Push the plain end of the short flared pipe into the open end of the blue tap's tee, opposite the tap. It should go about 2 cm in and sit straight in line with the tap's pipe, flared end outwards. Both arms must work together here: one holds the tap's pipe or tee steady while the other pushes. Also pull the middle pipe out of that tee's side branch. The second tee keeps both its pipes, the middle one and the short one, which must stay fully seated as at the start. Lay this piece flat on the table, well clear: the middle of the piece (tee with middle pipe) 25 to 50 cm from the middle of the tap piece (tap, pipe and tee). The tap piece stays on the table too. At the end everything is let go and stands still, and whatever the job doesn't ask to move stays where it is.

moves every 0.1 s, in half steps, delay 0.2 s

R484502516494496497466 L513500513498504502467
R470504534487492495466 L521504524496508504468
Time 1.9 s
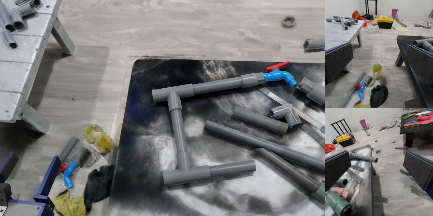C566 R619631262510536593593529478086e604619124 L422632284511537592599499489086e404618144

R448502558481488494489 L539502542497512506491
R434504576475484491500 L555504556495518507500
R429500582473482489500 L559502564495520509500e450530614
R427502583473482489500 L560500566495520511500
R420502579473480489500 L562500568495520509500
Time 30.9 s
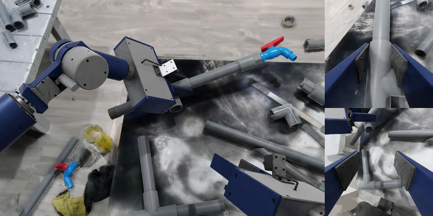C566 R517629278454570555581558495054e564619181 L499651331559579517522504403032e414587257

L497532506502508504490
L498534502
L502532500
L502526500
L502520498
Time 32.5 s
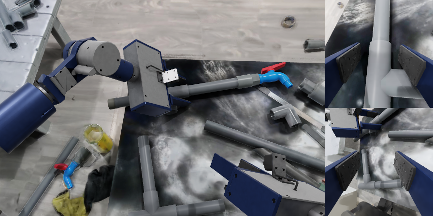C566 R517629278454570555581558495054e564619181 L499661332557580515515507401059e420584258

L500482498
L500464500
L488442499
L478424498
L466434500
L460446498
L468464498
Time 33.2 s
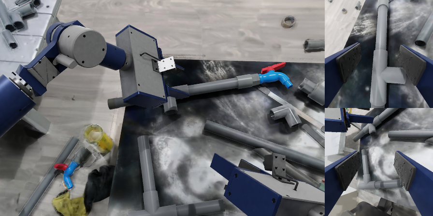C566 R517629278454570555581558495054e564619181 L495644332558580515515508401059e413582259

L480476498
L490490499
hold
hold
hold
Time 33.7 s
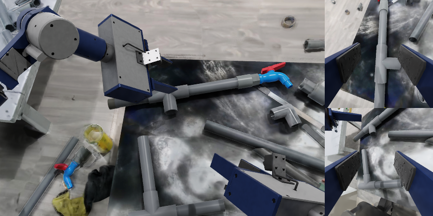C566 R517629278454570555581558495054e564619181 L491640331558580515515508401059e408581259

hold
hold
hold
hold
hold
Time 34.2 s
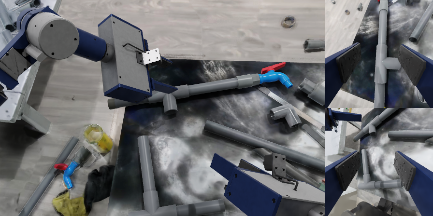C566 R517629278454570555581558495054e564619181 L491640331558580515515508401059e408581259

hold
hold
hold
hold
hold
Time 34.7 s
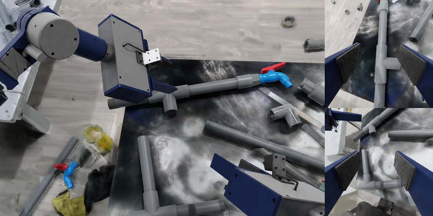C566 R517629278454570555581558495054e564619181 L491640331558580515515508401059e408581259

done
